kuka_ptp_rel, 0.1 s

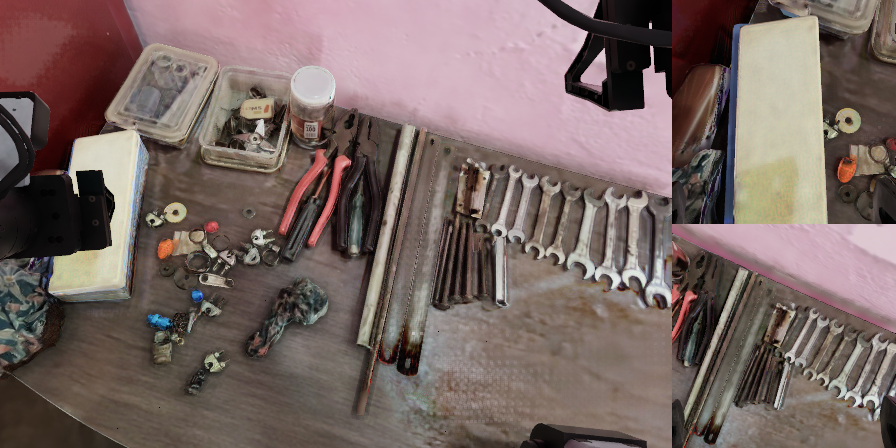R joints -12 77 99 -85 -7 -12, 276 -267 311, 47 2 -88, 3 -100 -1, 98. L joints -3 66 46 -36 -1 -1, 301 219 140, 57 -1 -82, -2 -100 0, 91. Camera 62 -8 561, 42 -9 -90, -11 -99 5

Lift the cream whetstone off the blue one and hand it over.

L: PTP_REL {A1 -0.07, A2 3.37, A3 -0.83, A4 4.06, A5 -0.04, A6 -0.06}
L: GRIP(90.2)
